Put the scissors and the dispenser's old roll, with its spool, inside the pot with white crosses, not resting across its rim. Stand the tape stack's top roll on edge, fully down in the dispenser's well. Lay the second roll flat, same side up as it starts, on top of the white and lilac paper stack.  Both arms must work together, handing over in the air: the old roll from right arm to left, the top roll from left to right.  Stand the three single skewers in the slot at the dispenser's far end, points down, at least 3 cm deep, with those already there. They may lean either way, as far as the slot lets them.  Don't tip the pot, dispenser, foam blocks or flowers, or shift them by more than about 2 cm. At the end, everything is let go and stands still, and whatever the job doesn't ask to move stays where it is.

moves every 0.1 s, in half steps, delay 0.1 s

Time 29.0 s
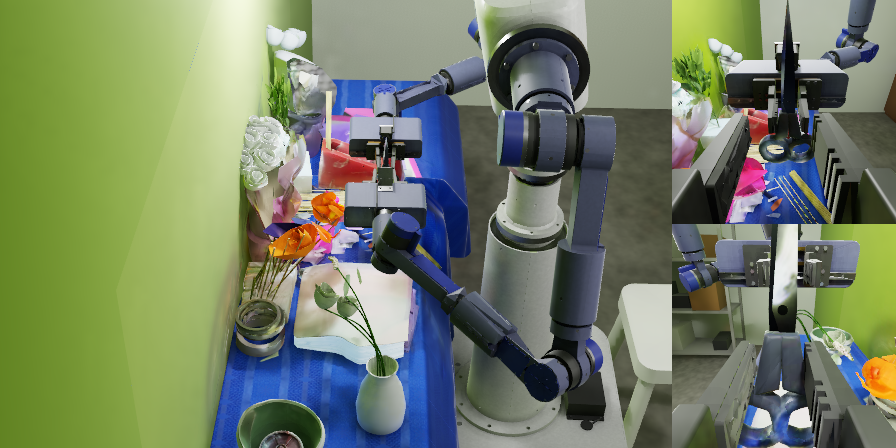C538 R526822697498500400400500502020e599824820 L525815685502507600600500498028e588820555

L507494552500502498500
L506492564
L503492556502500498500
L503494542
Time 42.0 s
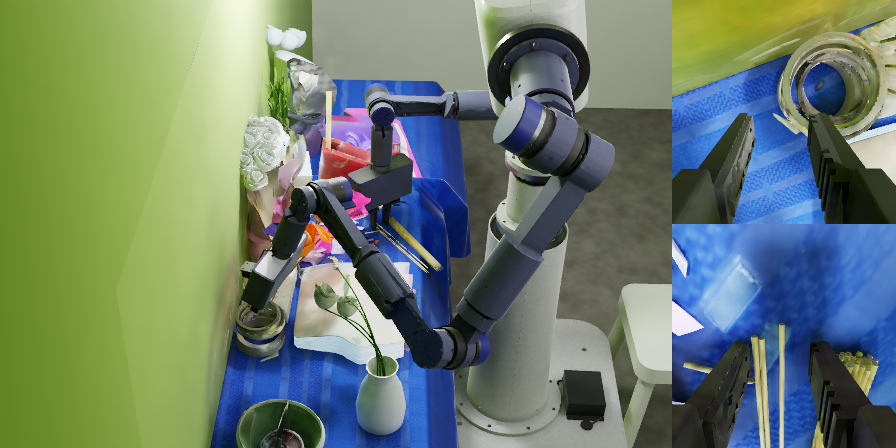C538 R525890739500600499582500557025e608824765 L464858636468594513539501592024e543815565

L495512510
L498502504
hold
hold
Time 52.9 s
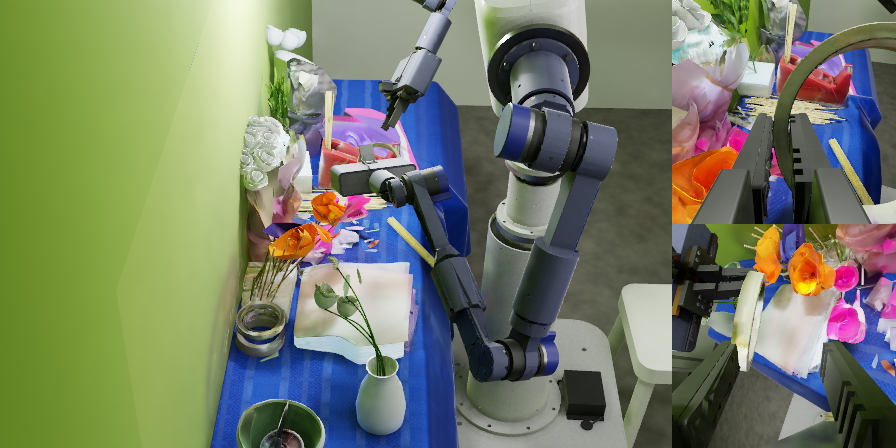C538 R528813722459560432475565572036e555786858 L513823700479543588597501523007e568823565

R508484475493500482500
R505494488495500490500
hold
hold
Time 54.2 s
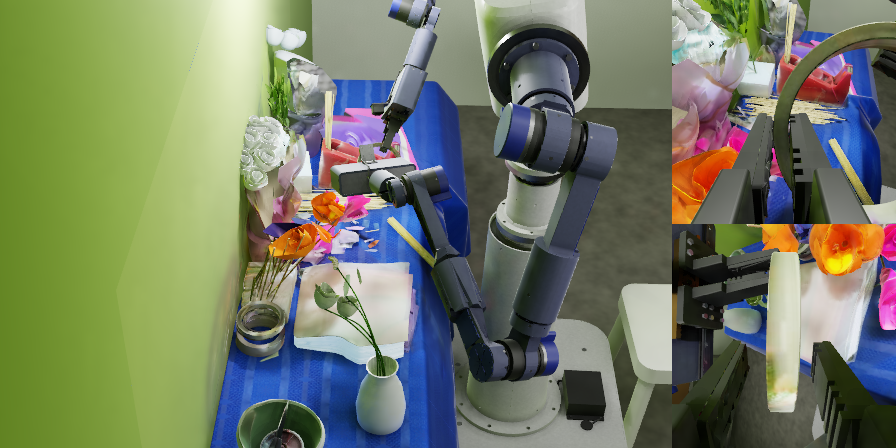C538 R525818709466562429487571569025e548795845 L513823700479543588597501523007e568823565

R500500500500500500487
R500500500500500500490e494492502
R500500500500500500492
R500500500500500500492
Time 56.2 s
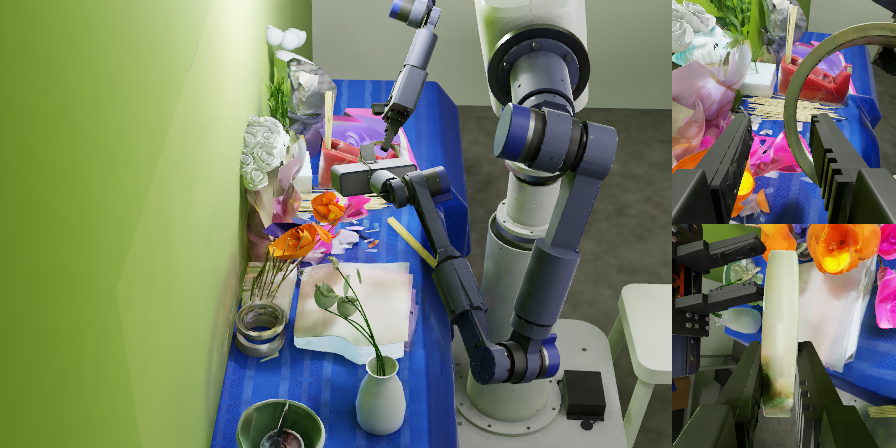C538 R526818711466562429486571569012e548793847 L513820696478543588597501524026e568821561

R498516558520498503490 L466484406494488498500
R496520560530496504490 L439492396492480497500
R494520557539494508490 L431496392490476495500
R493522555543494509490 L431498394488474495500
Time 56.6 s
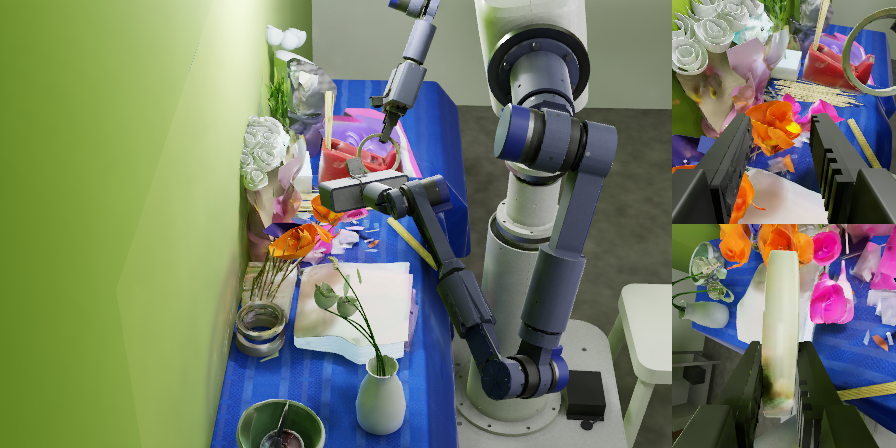C538 R525822724465573441483557580012e546786852 L504817676470547583594500534026e571817549

R493520553547492509490 L429504394485468491500
R491522553549492509490 L427510394483464487500
R491522551549492509490 L427514396481462485500
R493522553547492509490 L427514394479460485500
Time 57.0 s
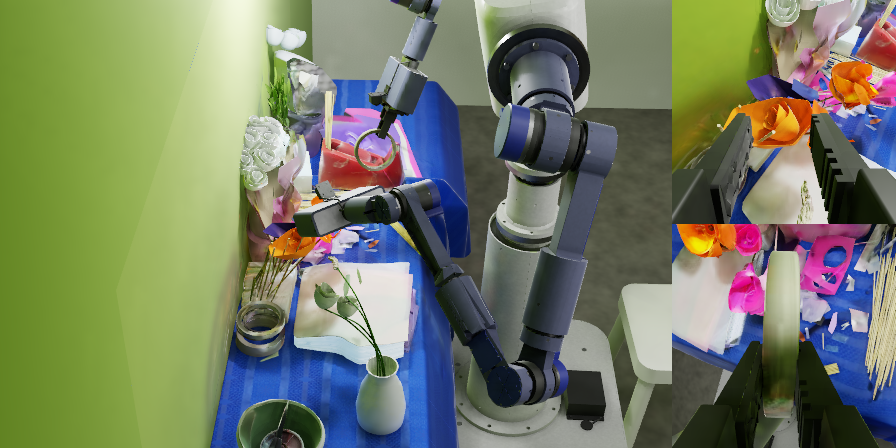C538 R524827734464586464477529593012e536784845 L491818657457557570585497553026e572814543

R493520553541496509490 L428516398479460485500
R495520552537498508490 L428520402479460483500
R498524564526506504490 L434544432478462475500
R499528576516512501490 L439566460476464469500
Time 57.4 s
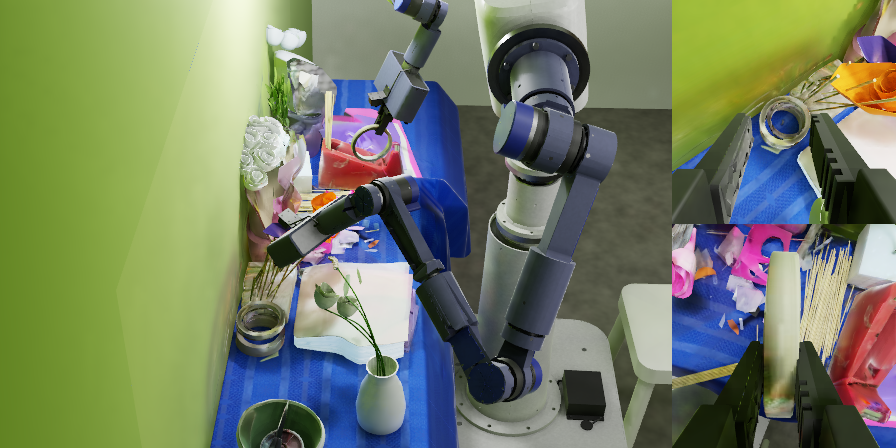C538 R523832747459591492473496596012e528783836 L475824633448575542561498579026e562814546

R500532588508518500490 L447586489476468463500e413512586
R502534592500524500490 L452600507477468459500e418510597
R504534590494526498490 L471598520484478471500
R504532588492524497490 L483590523491488485500
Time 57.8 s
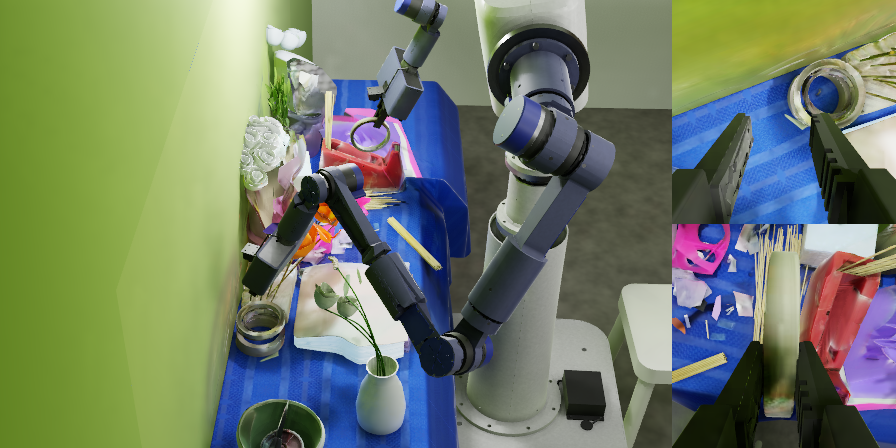C538 R523838765458591502487492599012e537779849 L464844630464592517540499592026e546816561

R503526578492522499490 L498586524496494492500
R504522568492520499490 L506584528
R503516546494514498490 L507562520
R502510532498510498490 L505540512
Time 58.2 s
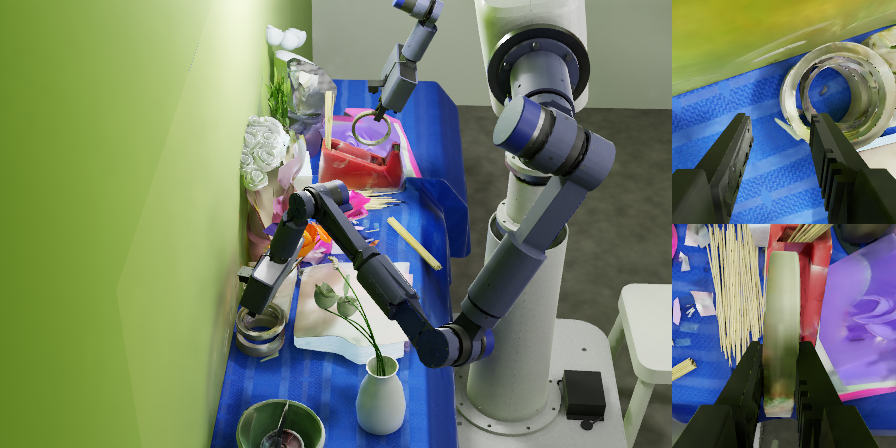C538 R523844780460592502502498600012e551771865 L463861635468594512536500593026e546818568

R501506514 L502518506
R498502506 L502504502
hold
hold
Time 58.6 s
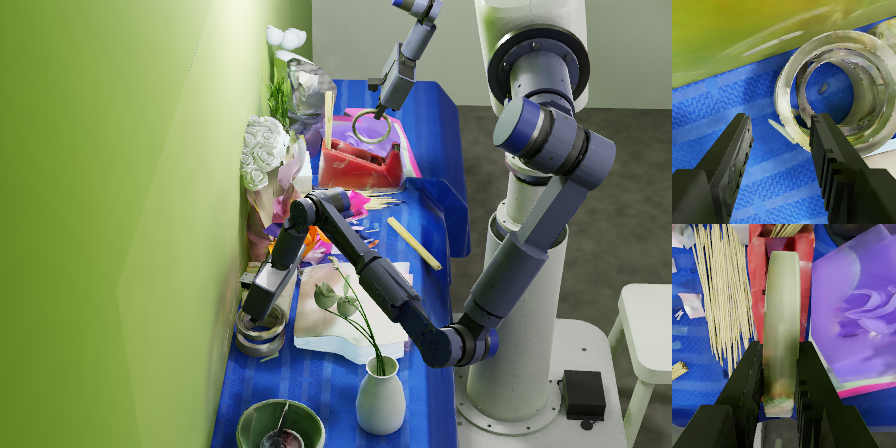C538 R524845782460592502505499600012e554770867 L464865636468594512536500593026e547818568

hold
R496514496 L496508502
R488526495 L494516504
R478548495500498502490 L490528505
R472566498 L488538507
R472570500 L490538507
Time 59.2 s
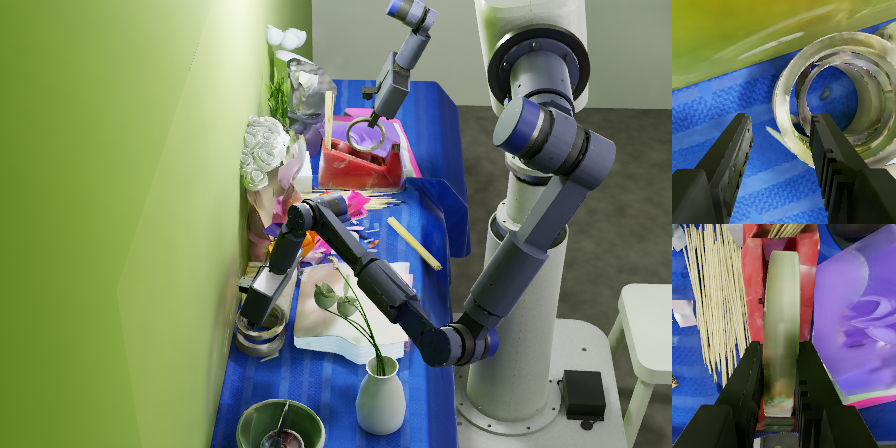C538 R520852783460591503505499600012e555772867 L462869637468594512536500593026e547818569

R474566500 L490534507
R480550499 L490528505
R486536499 L492520504
R488528501 L494516502
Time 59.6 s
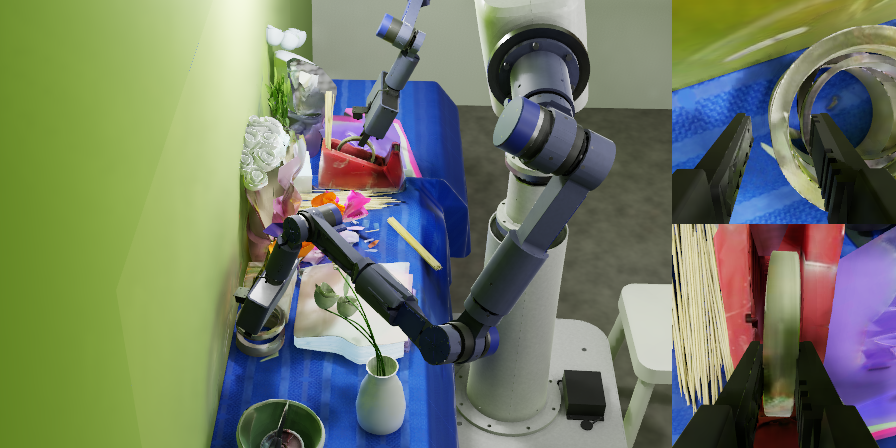C538 R515864783460591503505499600012e555776865 L460876638468594512536500593026e547819571

R490524501 L496514502
R494512500500500500514 L498508502500502500493
R498504500500500500511e508508500 L500502502500502500493
R500500500500500500506e508508500 L500500500500500500487
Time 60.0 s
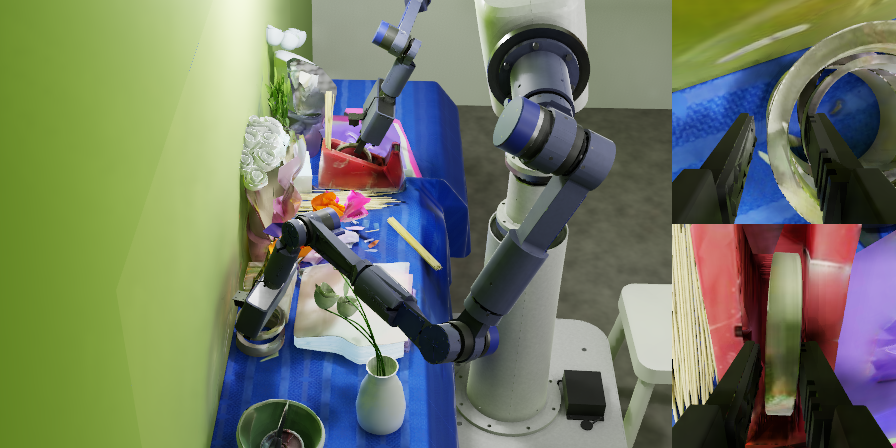C538 R513868783460591503505499600020e555778864 L459878638468594513536500593022e547819571

L500500500500500500488
L500500500500500500490
L500500500500500500493
L500500500500500500494
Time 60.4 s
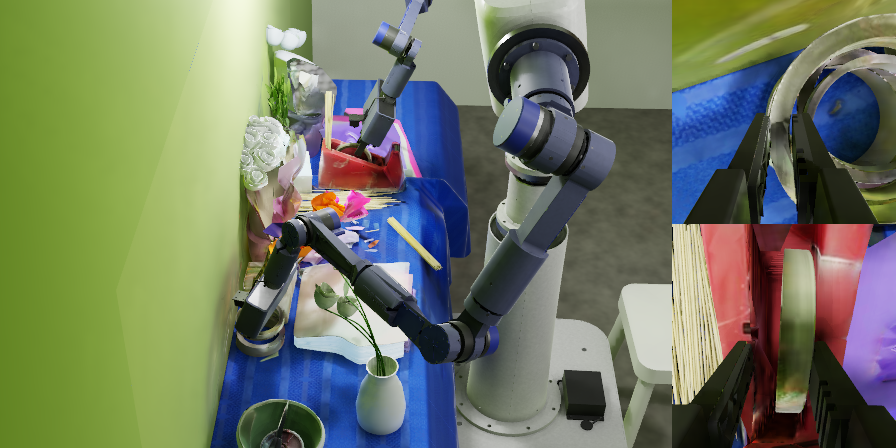C538 R513868782460591502504500600023e556778864 L460878638468594513536500593009e547819571

L500500500500500500495
L500500500500500500495
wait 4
R506490500 L500490500
R510476499 L500480500
R518460499 L502460494
R524448499 L503444488
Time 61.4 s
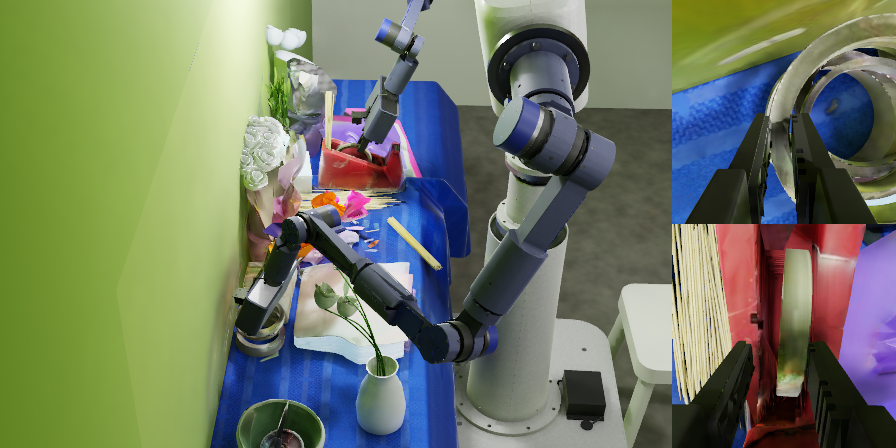C538 R515865781460592502504500600023e556777864 L460875638468594513537500593009e547819571

R526438502 L507422480500502504492
R526432506 L510406475502504506492
R529424514500502504513 L512394471505506512492
R529418520500504506513e515474519 L514386469507510518492
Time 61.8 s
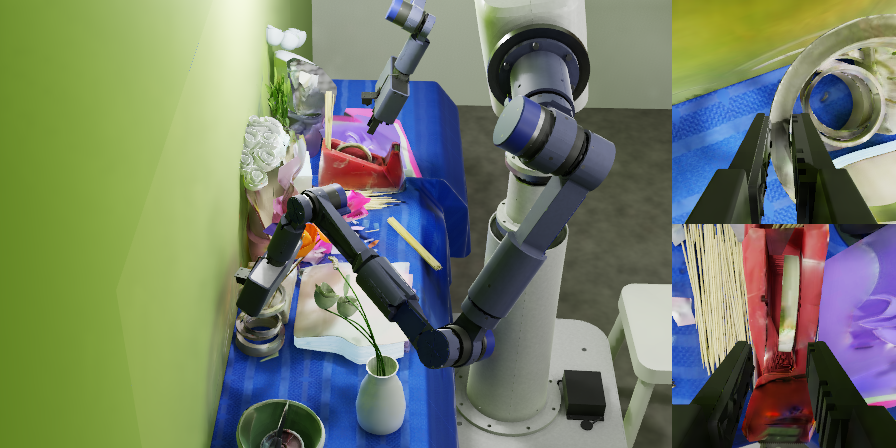C538 R521851782459591502504500600026e556773867 L461857634465593515538500592009e547817566

R521442515500502504510e511482513 L529388476511516523492e541500453
R513466509500502502505 L541390485514520525492e555502450
R504484506 L564402502518526527492
R502496502 L581410515520534529492
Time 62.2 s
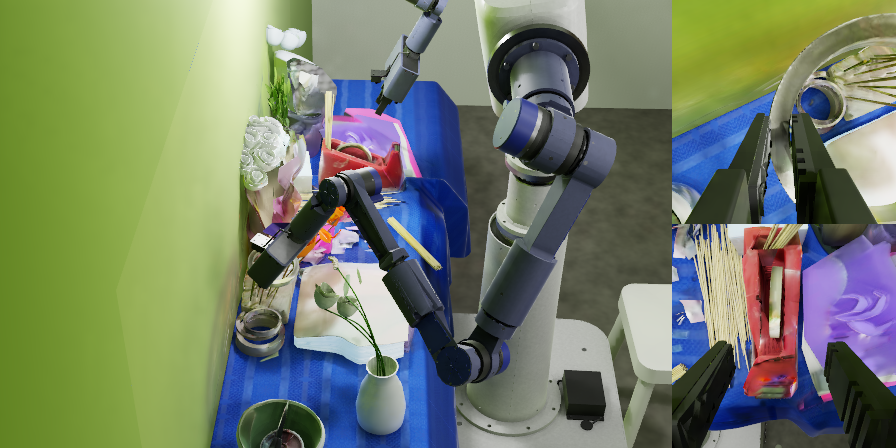C538 R525840785457590503506500600040e558769870 L468833631453583528551500586009e555816556

L596436528515530523492
Re486490499 L600456536513524519492
Re484488497 L607484549509516511492
L612508557504508504492
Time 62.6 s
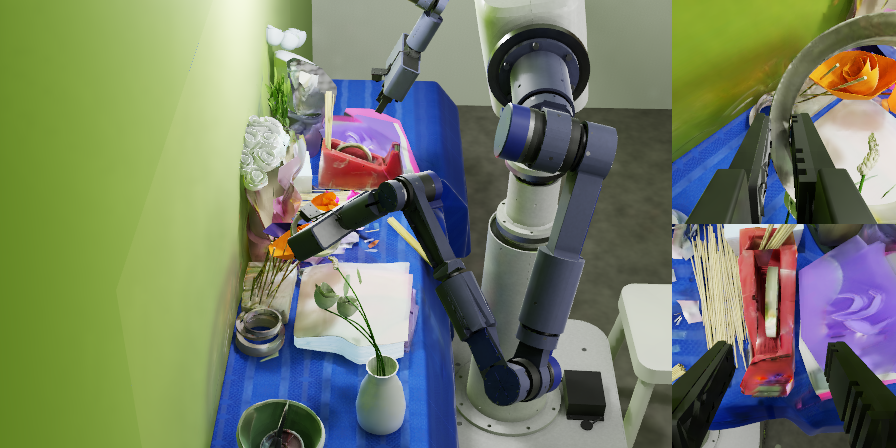C538 R525840786457590504507499600040e557767870 L488820638447570547567501574009e573816546

L614514563504508502492
L614514563504508502492
L600526558500494496492e605520570
Re484488497 L585536553497480490492e606524600
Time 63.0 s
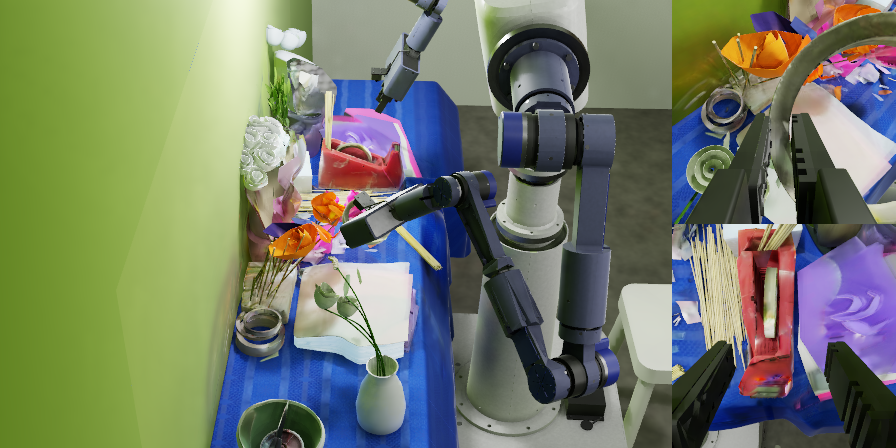C538 R525840786457590504507499600040e557767870 L511823650447568551570501571009e591818553

Re484486497 L559546544495462482492
L536556534491450477492
L524560531490442473492
L520566529488438471492
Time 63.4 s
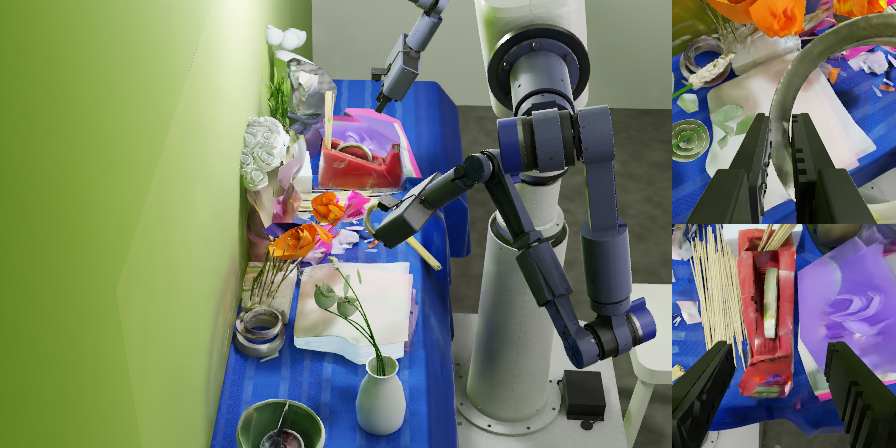C538 R525840786457590504507499600040e555765870 L522834659445578530545497589009e608822578

L516570525490442473492
Re484488497 L513572521492444474492
Re484486497 L509580513495450478492e520482591
L503586510497456482492
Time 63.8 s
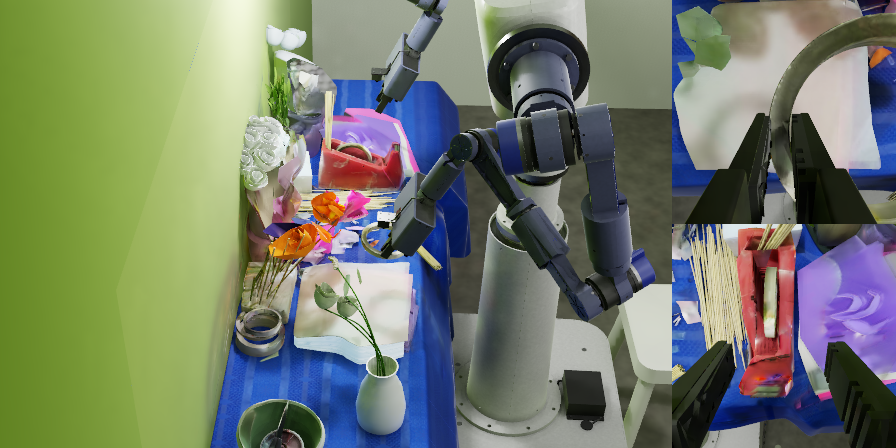C538 R525840786457590504507499600040e554764870 L525850663455589502503499600009e613821605

L500592504499462486492
L498594502501466488492
L500568500501478492492
L500542502502490496492
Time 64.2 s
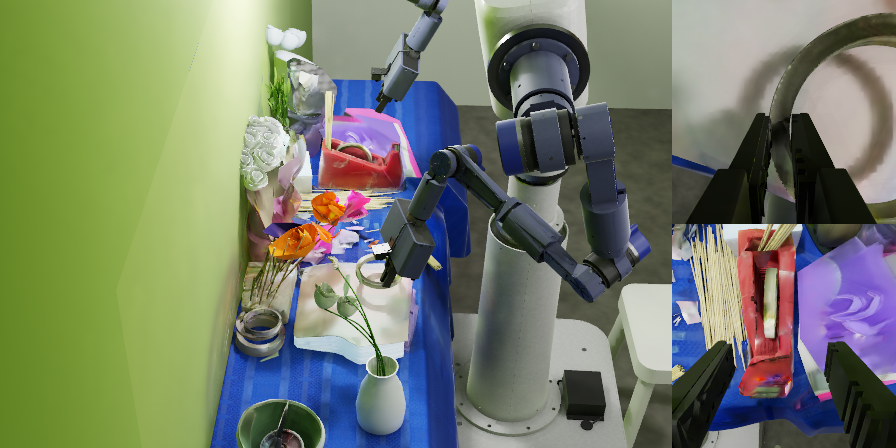C538 R525840786457590504507499600040e554763870 L526869663466594491475501597009e615819614

Re484488497 L498528502
Re482486495 L500520500
L500510500500500500518
L500504500500500500518
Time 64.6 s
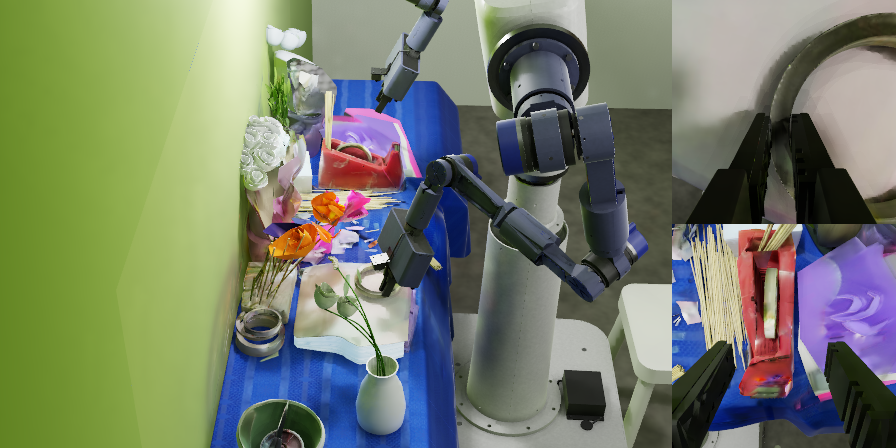C538 R525840786457590504507499600040e552762869 L525874664467594491472500596012e614819614

L500500500500500500511
Le504496508
hold
hold
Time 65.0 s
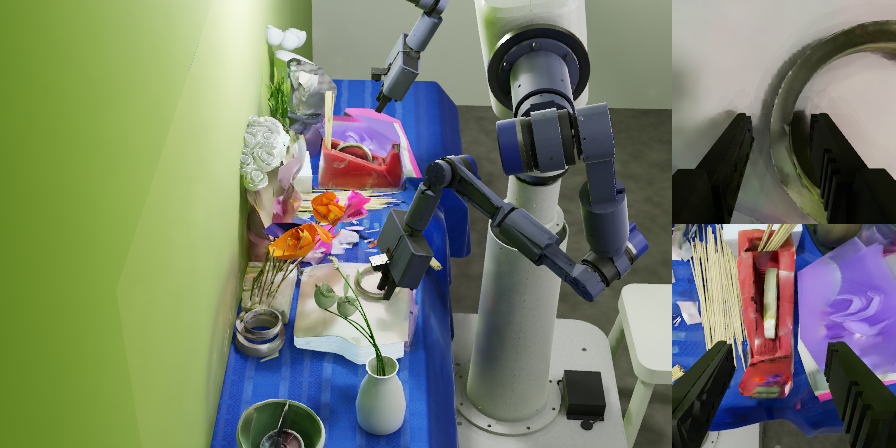C538 R525840786457590504507499600040e552761869 L525874663467594491472500596025e615819614

hold
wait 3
L504488502
L508476501
L510448503498504502500
